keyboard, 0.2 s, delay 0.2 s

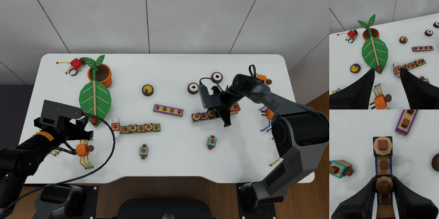R 199 792 308, -25 96 -7, -20 2 98, 31. L -260 607 220, 18 71 68, 97 0 -25, 46. Camera 854, 1 93 38, 100 -1 0

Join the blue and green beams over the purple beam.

R> a17 r1 w2 e4 x31
